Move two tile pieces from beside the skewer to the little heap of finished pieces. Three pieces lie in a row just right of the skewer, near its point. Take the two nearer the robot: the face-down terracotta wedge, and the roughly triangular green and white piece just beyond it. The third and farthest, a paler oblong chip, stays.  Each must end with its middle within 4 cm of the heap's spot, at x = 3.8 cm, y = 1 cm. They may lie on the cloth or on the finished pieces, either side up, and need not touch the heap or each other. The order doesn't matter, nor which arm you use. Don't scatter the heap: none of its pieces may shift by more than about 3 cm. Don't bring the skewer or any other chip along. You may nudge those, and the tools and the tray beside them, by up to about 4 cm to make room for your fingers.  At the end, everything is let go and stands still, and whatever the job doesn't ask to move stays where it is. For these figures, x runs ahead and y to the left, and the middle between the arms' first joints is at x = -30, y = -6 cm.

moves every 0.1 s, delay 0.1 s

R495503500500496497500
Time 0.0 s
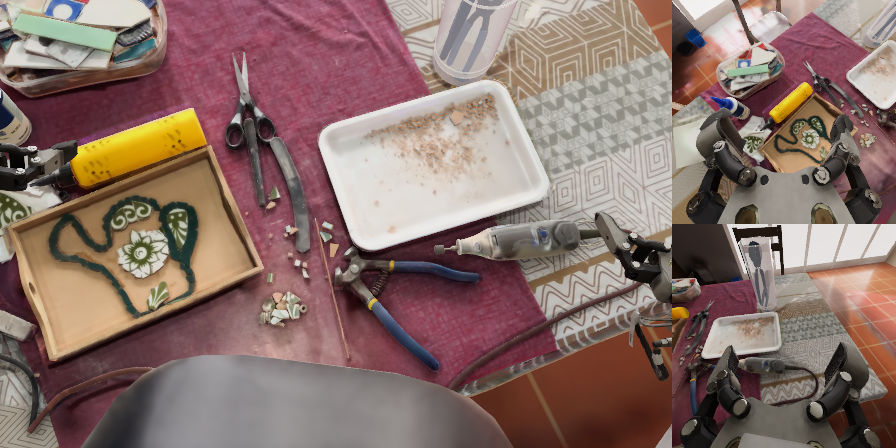C571 R585675321483526595599501517121e565700202 L411666339526556579595502468120e379677228

R489506500499492494500
R484511501499488491500
R482513501499486488500
R481514500498485488500
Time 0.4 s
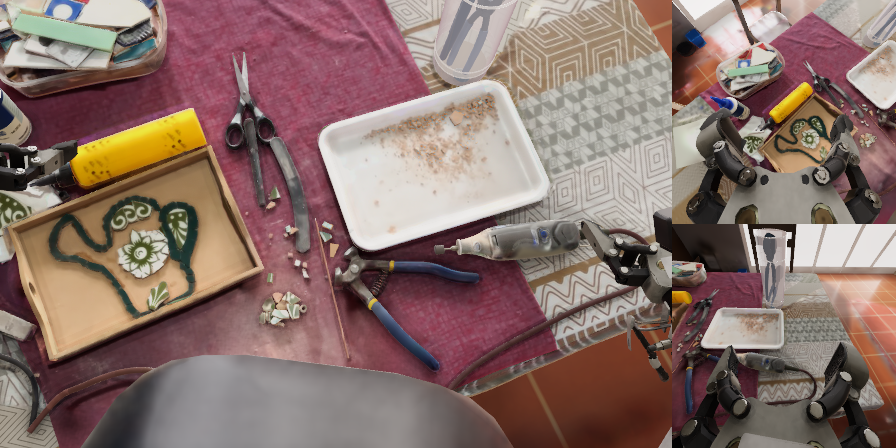C571 R581677322476527593596493527121e568699202 L411666339526556579595502468120e379677228

R480514500498485488500
R479513501499485487494
R479513502499485487494e532486496
R480512501499485488487e538481495
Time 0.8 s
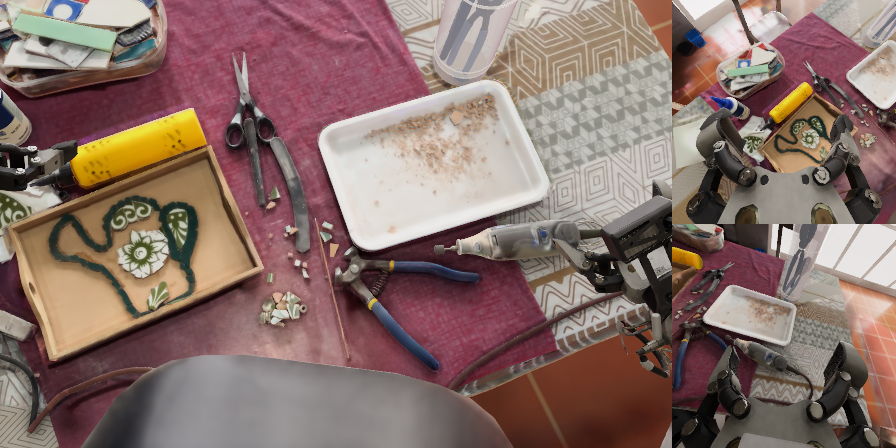C571 R572682322460535585583475549118e576696202 L411666339526556579595502468120e379677228

R480515499498485487490
R479515500499484487485
R479512502500484487490e529482507
R480512502500485487485e532478508
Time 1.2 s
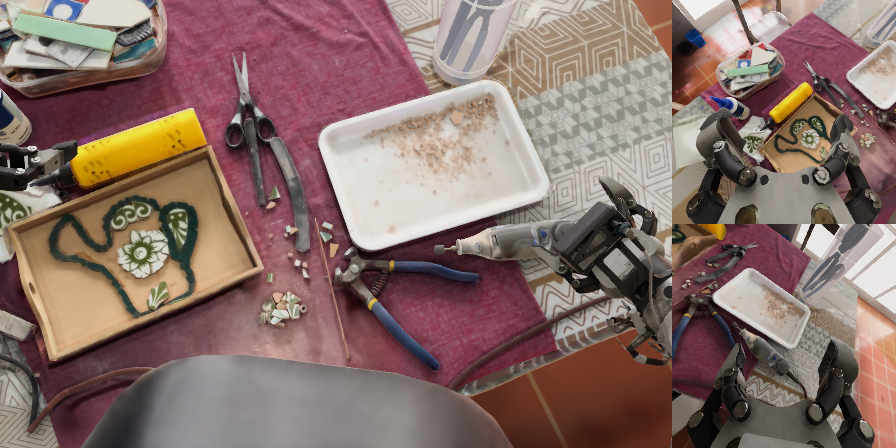C571 R564687321451543576567463564104e586691202 L411666339526556579595502468120e379677228

R480514500499485486490
R479513500499485487485
R479511501500485488490e521481517
R479510502501484488485e528472517
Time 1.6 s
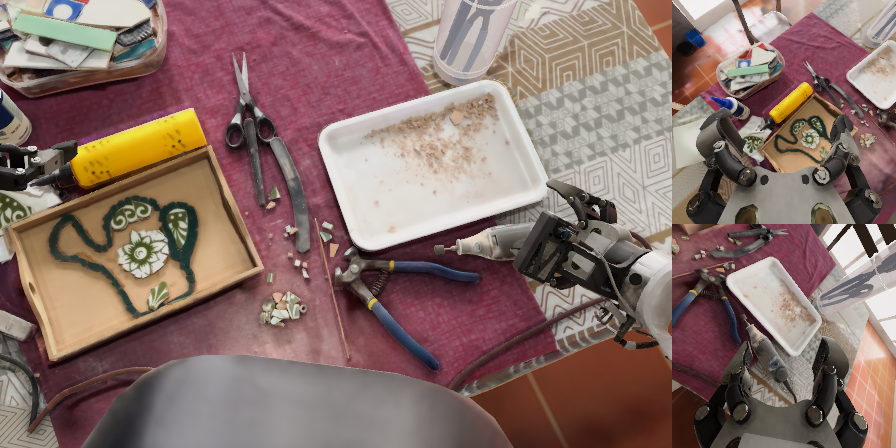C571 R555692322444553563541452577084e597684208 L411666339526556579595502468120e379677228

R481512501500484487490
R480512501500485487485
R480511501501485487490e520470525
R480511501501484486485e518467527
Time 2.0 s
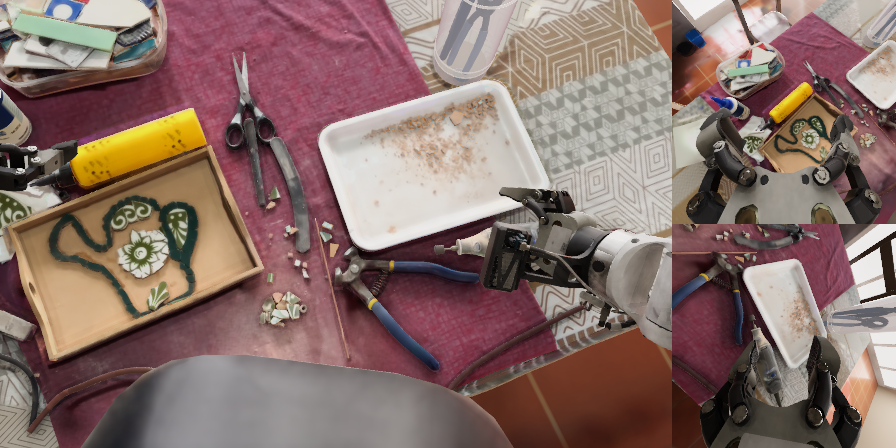C571 R547696322441562552518447583069e605675215 L411666339526556579595502468120e379677228

R481512501501484486490
R480511502501484487485
R480510502501485487489
R481510502502485486485
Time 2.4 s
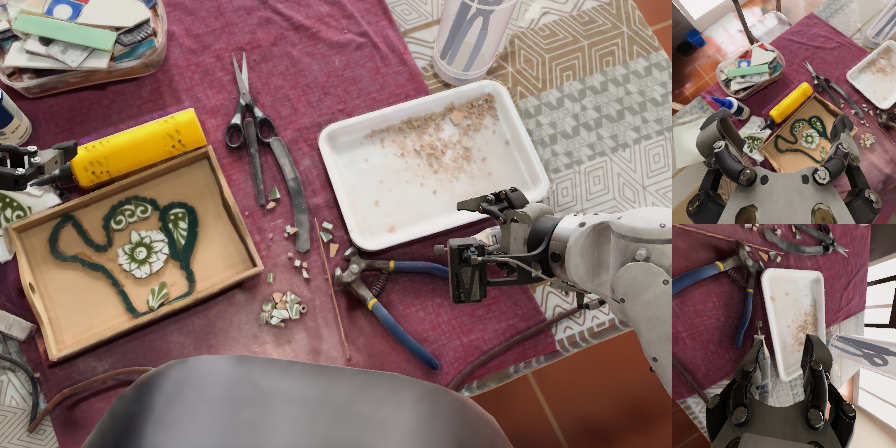C571 R537702322444573539485445582049e609663228 L411666339526556579595502468120e379677228

R480509502502484487490
R480510502502484487485
R480509503502485487490
R479509502502485487485
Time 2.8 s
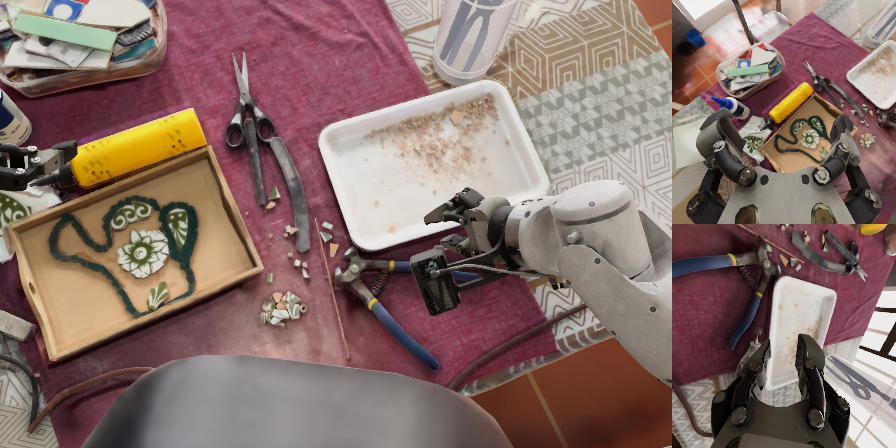C571 R529706322450582529458448575032e608653240 L411666339526556579595502468120e379677228

R480510502502484487490
R480511502502484487490
R481511503503485487495
R480510502503485487500
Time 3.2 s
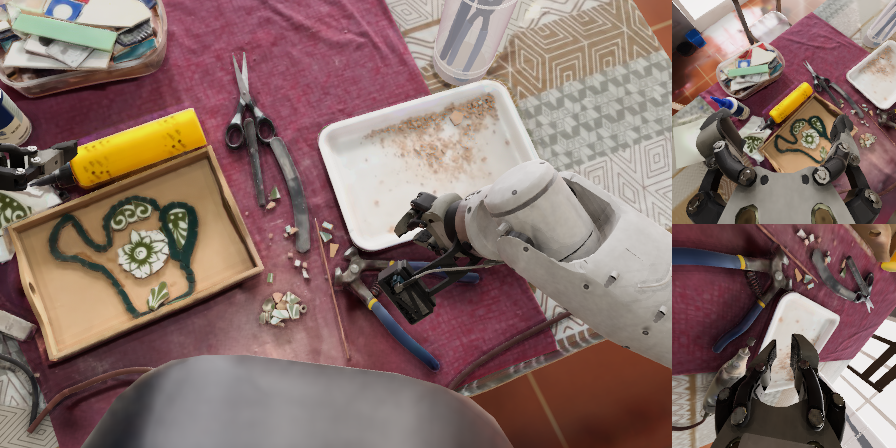C571 R521711322460589521435456561018e602643254 L411666339526556579595502468120e379677228

R480511501502484487500e473474531
R480511502503484486500e469475530
R481511503504485486500
R480512502503484487500
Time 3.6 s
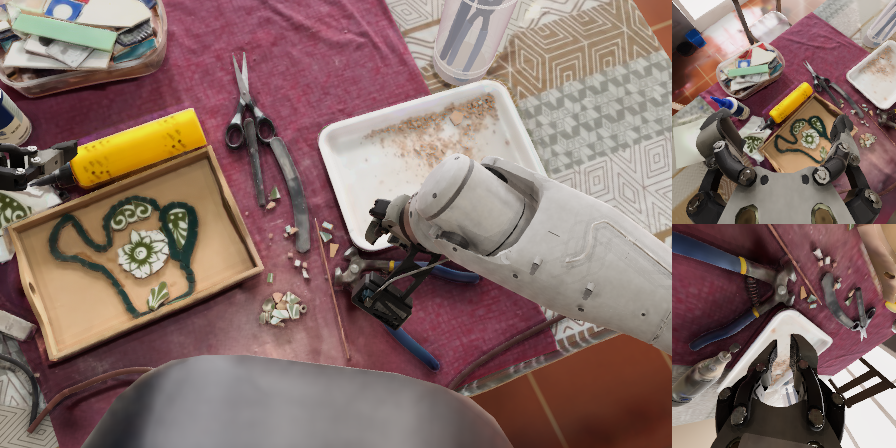C571 R513715323471594518418466546016e593636264 L411666339526556579595502468120e379677228

R480513501502484487500e461478523
R482513502503485487500e458475521
R485511502503487488500
R491508502502491492500
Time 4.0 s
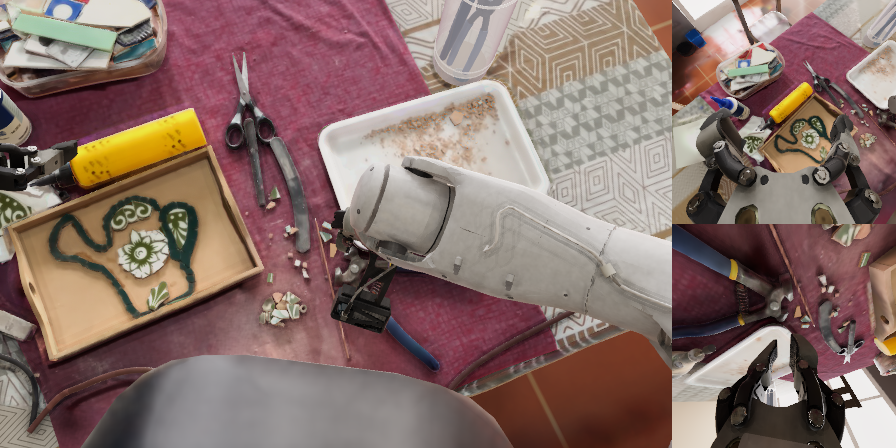C571 R504720323485598516404482522016e576628274 L411666339526556579595502468120e379677228

R492507502502492493500
R493507502502492493500e470480507
R491506501502492494500e468477506
R497504504503493493500
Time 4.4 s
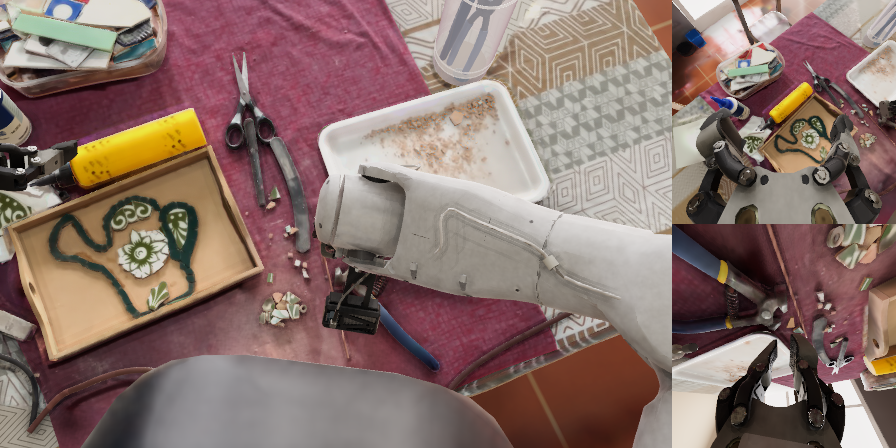C571 R500723322491598516401489512016e567624277 L411666339526556579595502468120e379677228

R499502504502496496500
R497503501501497497500
R497504502501496496500e477486501
R495505500501494495500e471484500
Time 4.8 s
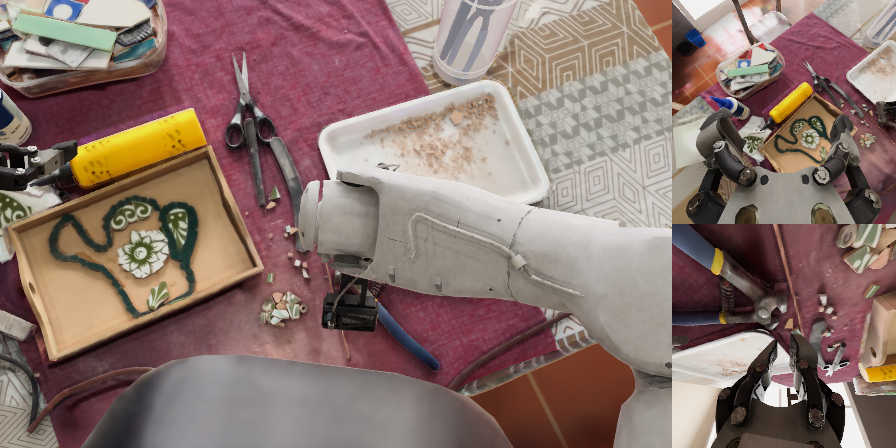C571 R498725323496598518400495504016e559620278 L411666339526556579595502468120e379677228

R499502503502495495500
R500501502
hold
hold
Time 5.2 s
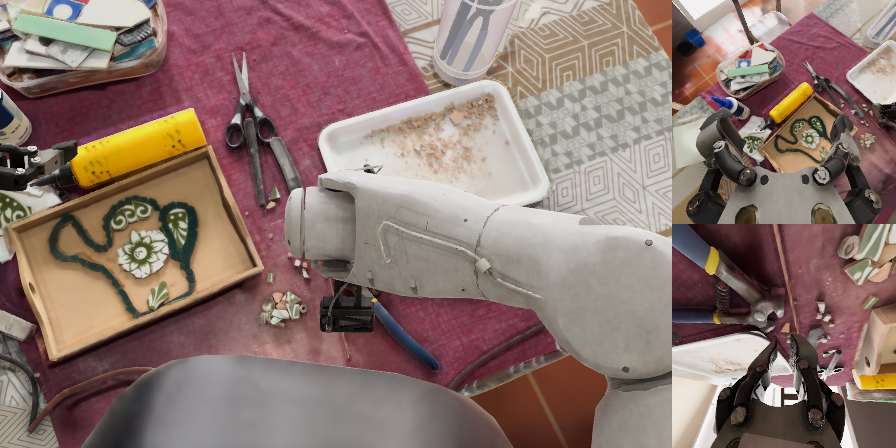C571 R497726323500598519400500499016e552616278 L411666339526556579595502468120e379677228

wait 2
R500502501
R499505501
R499507500
R499509499500501500500e488497500
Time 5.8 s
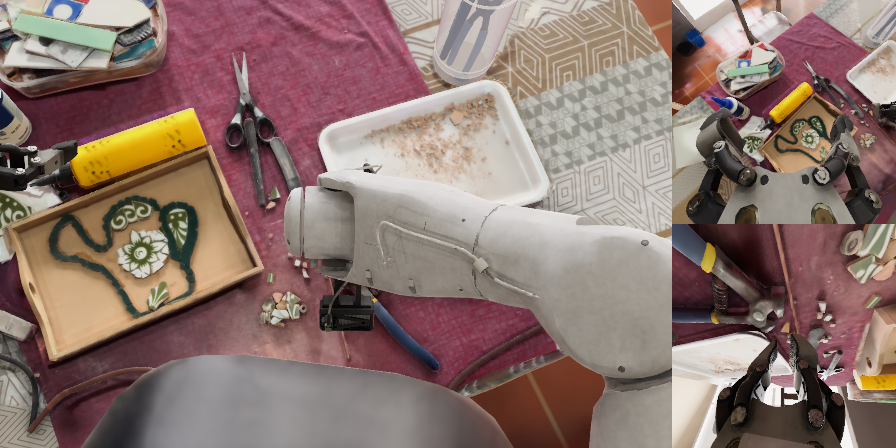C571 R497727323500598520400500499016e551616278 L411666339526556579595502468120e379677228

R499506500e486493499
R502504502
R502505503
R500506500
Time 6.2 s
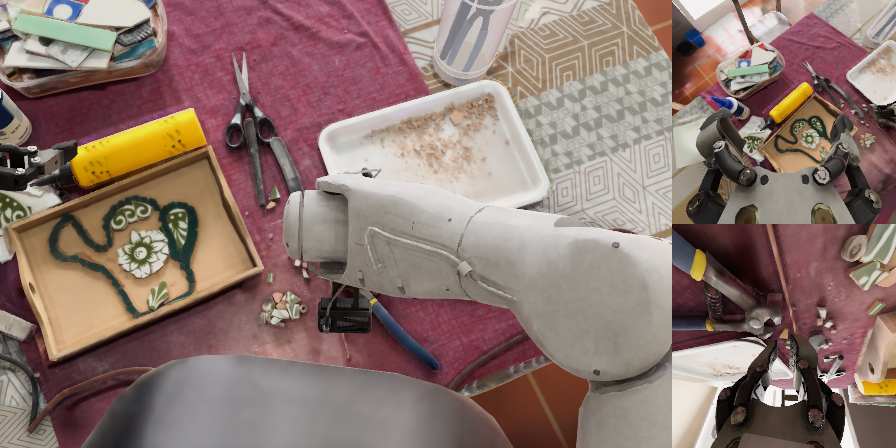C571 R497729323500598520400500499016e548616278 L411666339526556579595502468120e379677228

R499506499
R500505500e491497499
R500505500e490496499
R502503501
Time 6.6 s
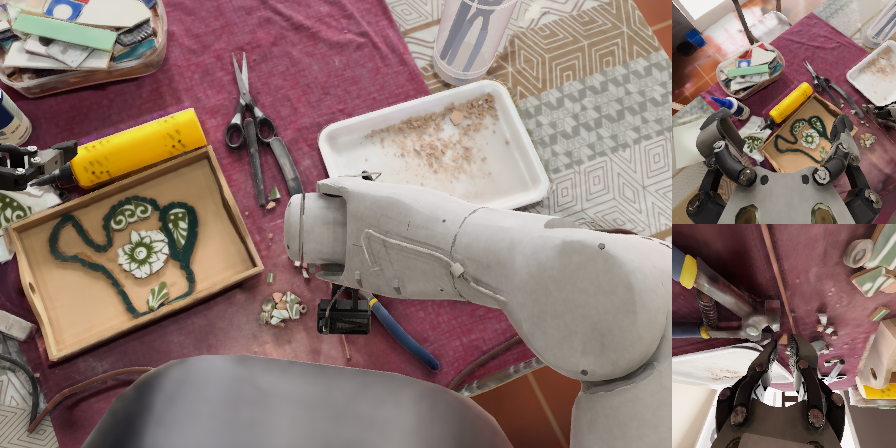C571 R496732323499598519400499500016e547616278 L411666339526556579595502468120e379677228

R500500500
hold
hold
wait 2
R500500500500500500490
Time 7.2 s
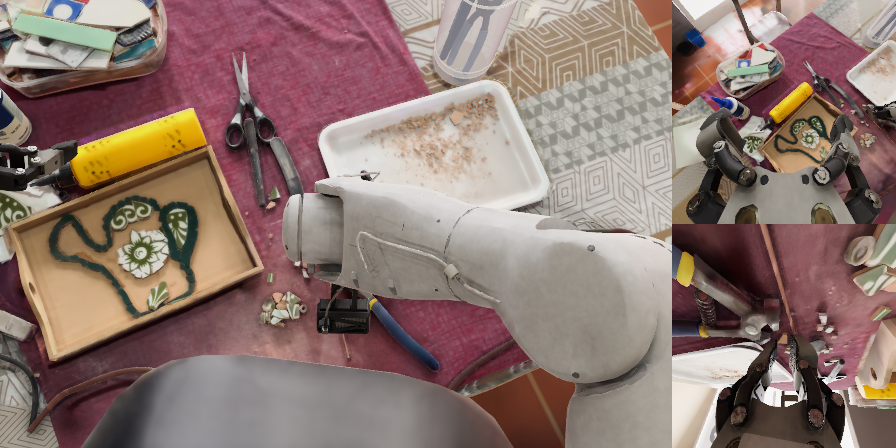C571 R496732323500598520400500499016e545615277 L411666339526556579595502468120e379677228

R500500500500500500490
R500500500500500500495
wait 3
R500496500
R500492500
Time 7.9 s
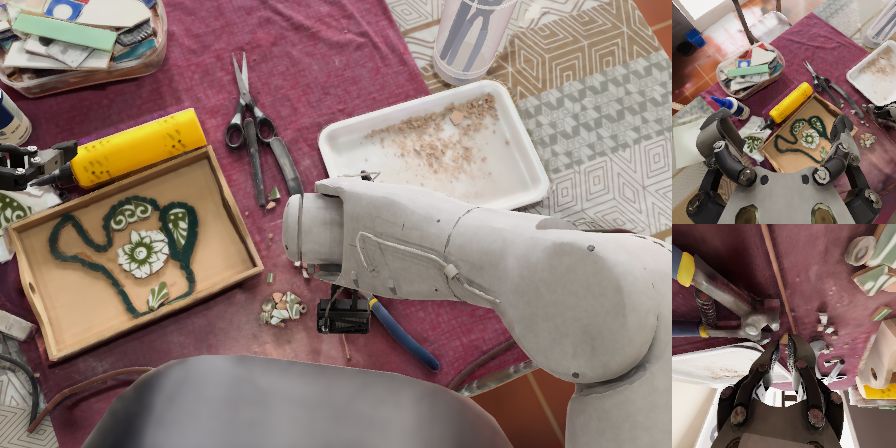C571 R496731323500598520400500499011e545615277 L411666339526556579595502468120e379677228

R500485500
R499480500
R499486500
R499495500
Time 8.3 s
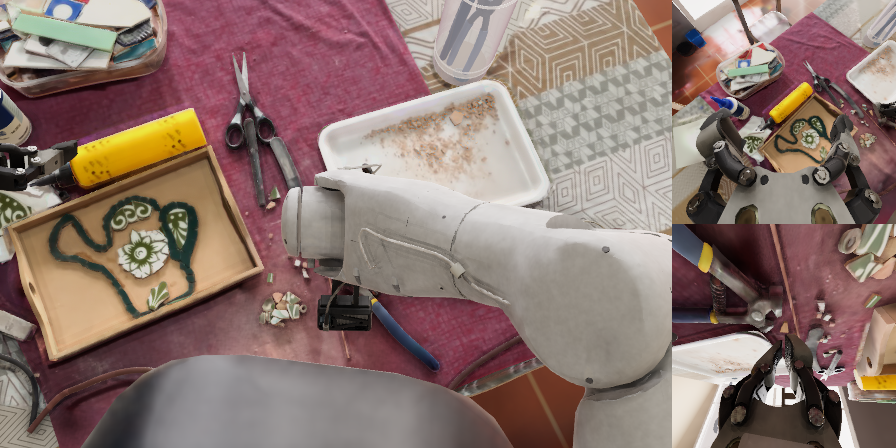C571 R497727324500598520400500500003e546612277 L411666339526556579595502468120e379677228

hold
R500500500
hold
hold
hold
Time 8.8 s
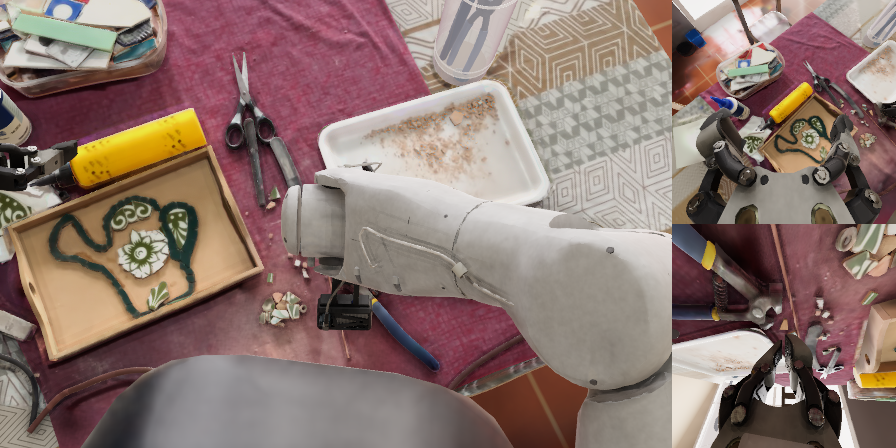C571 R497725324500598520400500499003e546611276 L411666339526556579595502468120e379677228

hold
R500503500498498500514
R500506500496495500514
R501508500495494499510
R502508500494495499500
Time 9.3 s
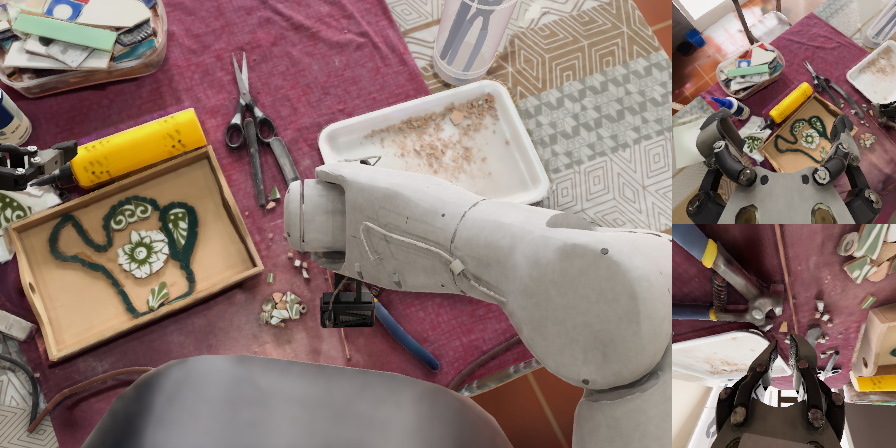C571 R496726324499599517400500496015e546611276 L411666339526556579595502468120e379677228

R501506500496497500500
R501503501
hold
hold
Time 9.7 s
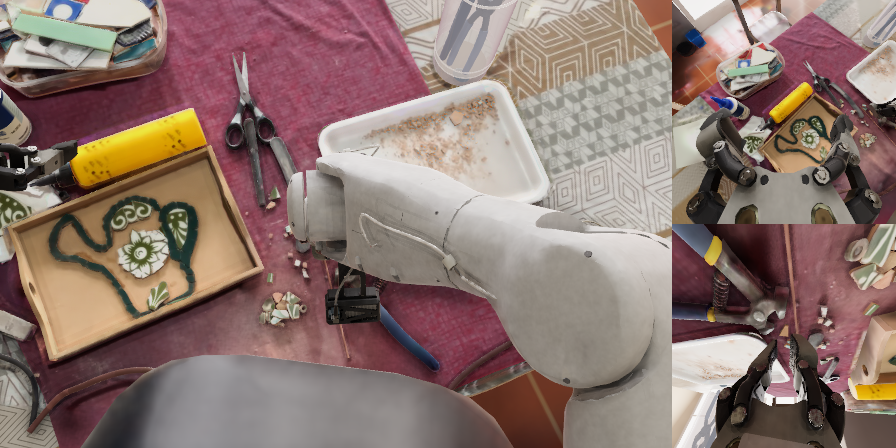C571 R497728323499599512400500491016e544613277 L411666339526556579595502468120e379677228

hold
R500502499
R500504499500500499500
R500506499
R500507500
R501506501
R500505501
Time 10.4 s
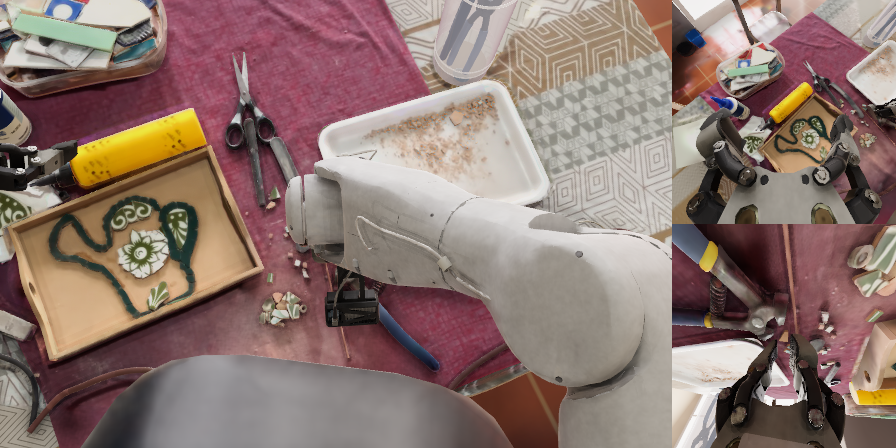C571 R497731323500599511400501491016e543614277 L411666339526556579595502468120e379677228

R500504501
R500503500e505507502
R500503500e505507502
R500500500
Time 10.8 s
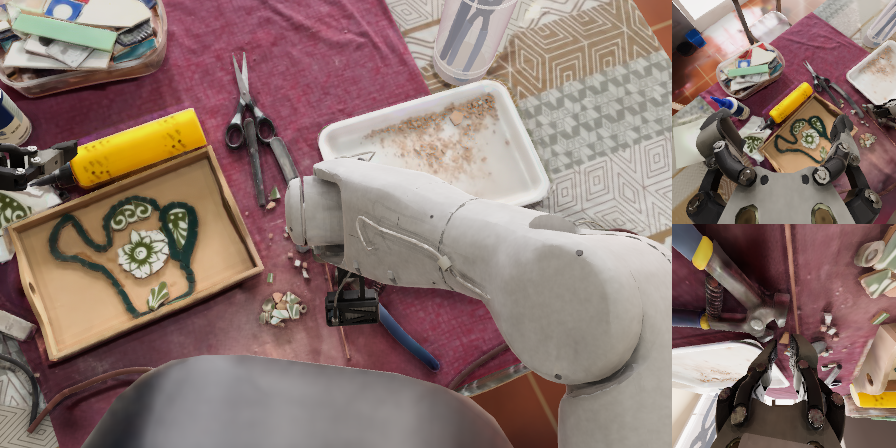C571 R497732324500599512400501491016e543616277 L411666339526556579595502468120e379677228

hold
hold
hold
R500500500500500500489
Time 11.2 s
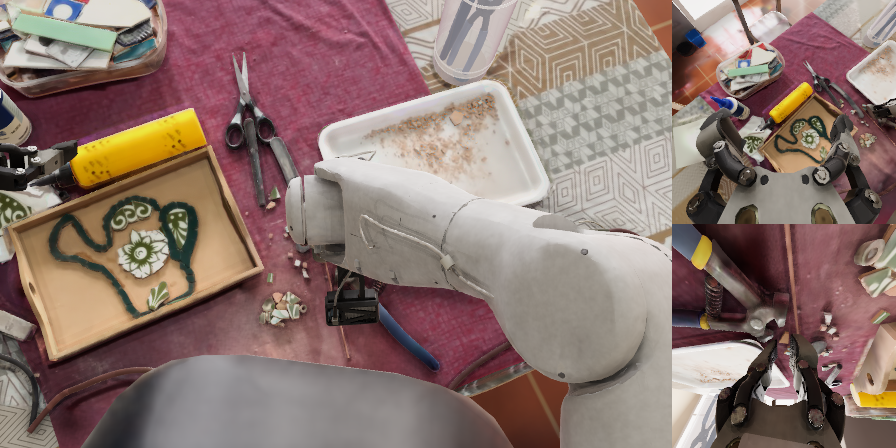C571 R497732324500599512400501491017e544616278 L411666339526556579595502468120e379677228

R500500500500500500489
R500500500500500500494
hold
hold
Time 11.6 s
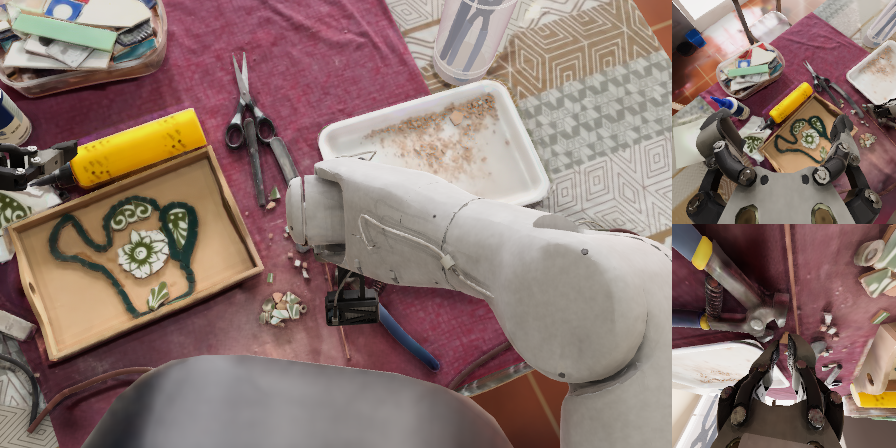C571 R497732324500599512400501491011e544616278 L411666339526556579595502468120e379677228

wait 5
R500496500
R500492500
R500485500
R499480500
R498486500
R499494500
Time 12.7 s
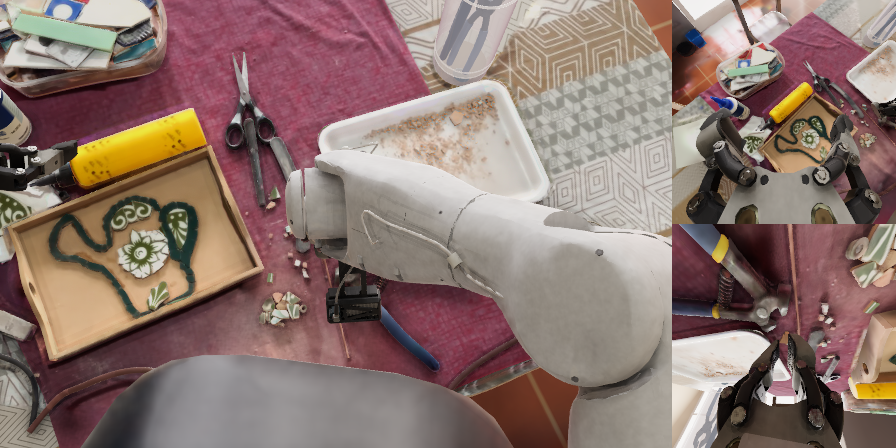C571 R497726324500599512400501491011e545613277 L411666339526556579595502468120e379677228

R499499498
hold
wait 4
R493497492500496500490
R487493484500492500490
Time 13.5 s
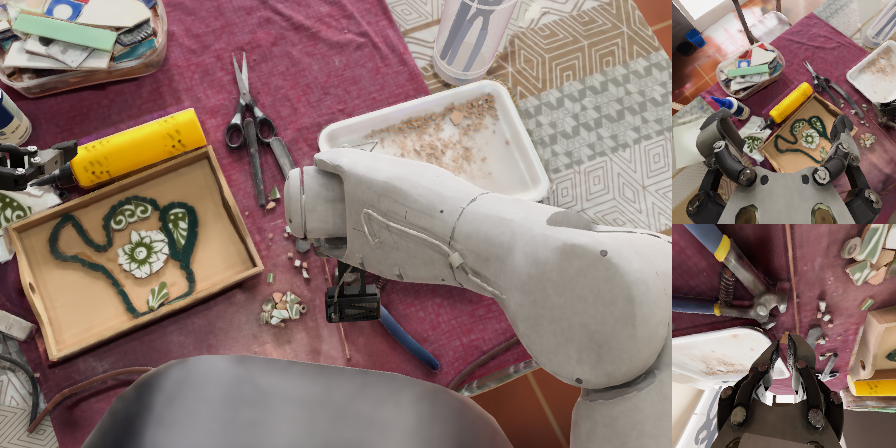C571 R497725323500599512400501490011e545612276 L411666339526556579595502468120e379677228

R479494476500489500491
R477497474500488500491
R480500477500489501491
R484503481500492501491
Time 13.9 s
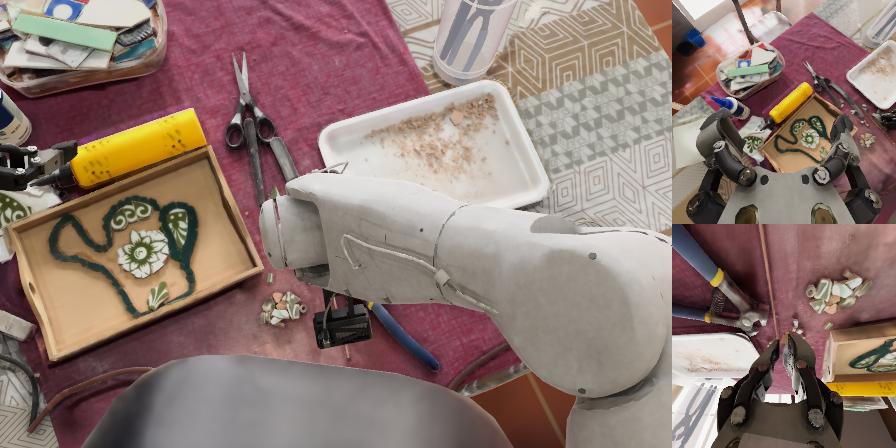C571 R490724315498599511402501478011e543609276 L411666339526556579595502468120e379677228

R487505485500495500491
R487506486500495500491
R490506488500496500491e500508503
R493504490500497500491e502508503
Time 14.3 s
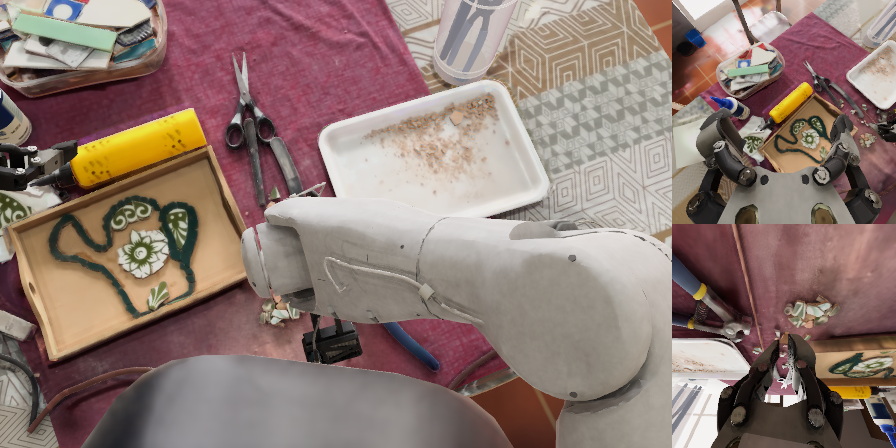C571 R484725308497599511405500469011e540609275 L411666339526556579595502468120e379677228

R494505492
R496507495
R497508496
R497507497
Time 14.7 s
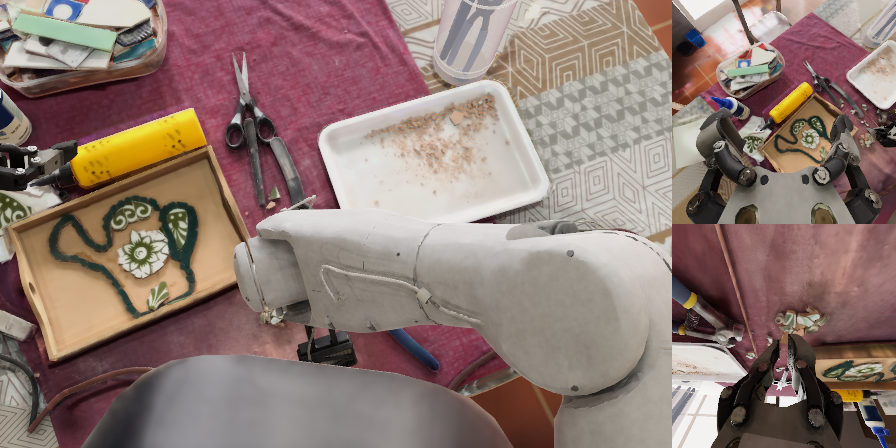C571 R482727306496599511406500467011e540611276 L411666339526556579595502468120e379677228

R497507497
R498506498
R499503499500500500514
R500501501500500500506
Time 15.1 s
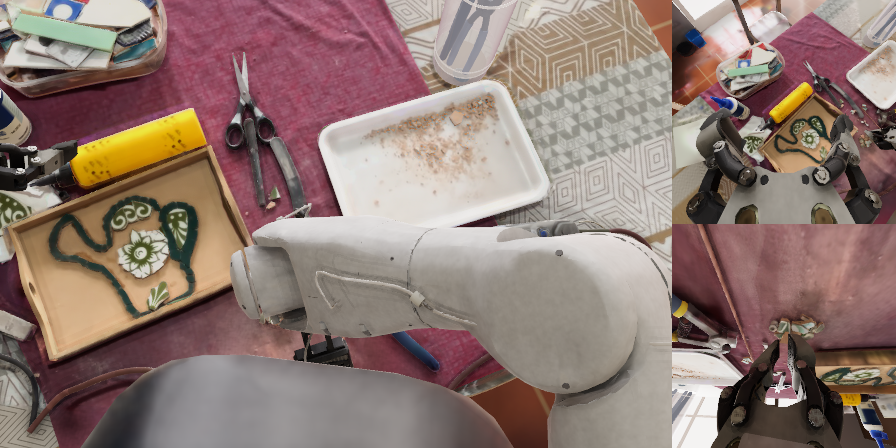C571 R481729304496599511406500467011e540613276 L411666339526556579595502468120e379677228

hold
hold
hold
hold
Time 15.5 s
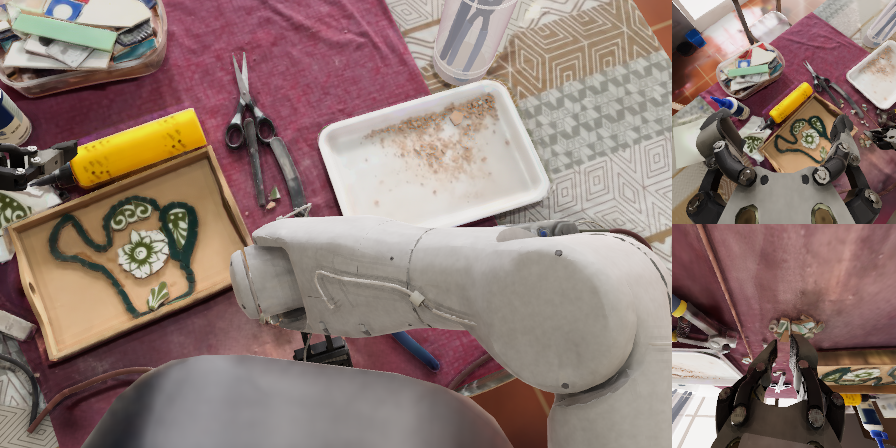C571 R481729304496599511406500467017e540613276 L411666339526556579595502468120e379677228

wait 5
R500495501
R501490501
R506486509501499500500
R510484515501497500500
R517490525502496500500
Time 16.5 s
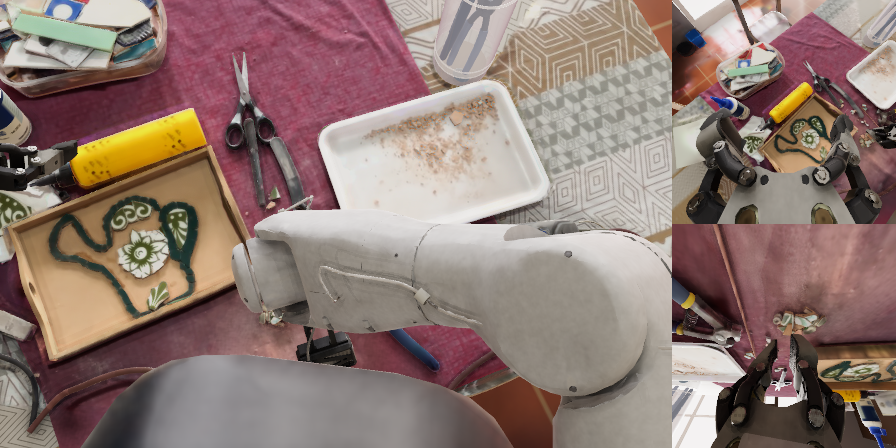C571 R482726306496599511406500465017e541611276 L411666339526556579595502468120e379677228

R520496529503496501500
R519500524502498500500e514503502
R515502519501498500500e511506502
R510504515501498501500
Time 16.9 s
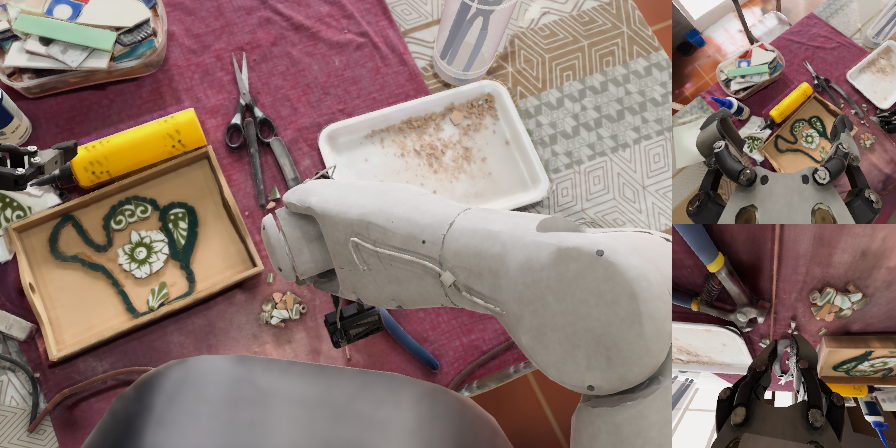C571 R489725316495599513408501460017e544609276 L411666339526556579595502468120e379677228

R510504513501498501500
R509503511501498500500
R507502509
R505503506500499500500
